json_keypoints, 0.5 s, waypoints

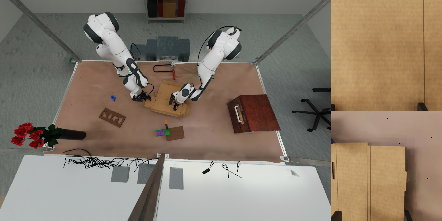R 392 -190 32, 10 39 -92, -22 -89 -40, 71. L 445 116 4, -6 -21 -98, -98 21 2, 88. Camera 854 35 1063, -31 -2 -95, -2 100 -1
{"right": {"points": [380.4, -236.4, 142.0, 402.0, -149.2, 50.4, 382.5, -230.0, 13.9]}, "left": {"points": [453.0, 140.8, 121.6, 392.7, 127.4, 5.4, 498.1, 104.7, 3.4]}}

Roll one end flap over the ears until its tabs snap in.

{"right": {"points": [384.9, -217.0, 166.7, 406.3, -129.5, 75.7, 386.9, -209.0, 38.9]}, "left": {"points": [450.8, 140.3, 112.6, 389.6, 127.5, -3.2, 495.3, 104.4, -5.9]}}
